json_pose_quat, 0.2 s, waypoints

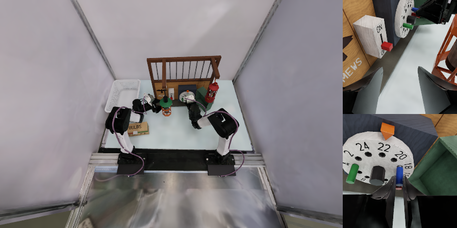R 435 -128 139, 100 2 -3, 3 -94 33, 11. L 391 106 141, 45 -89 1, -89 -45 -1, 60. Camera -180 7 961, 50 2 -86, 1 -100 -2
{"right": {"position": [0.435, -0.128, 0.139], "rotation": [0.108, 0.705, 0.127, 0.689], "gripper": 0.011}, "left": {"position": [0.391, 0.106, 0.141], "rotation": [0.368, 0.600, -0.371, 0.606], "gripper": 0.060}}

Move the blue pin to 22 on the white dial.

{"right": {"position": [0.415, -0.130, 0.140], "rotation": [0.108, 0.705, 0.125, 0.690], "gripper": 0.000}}
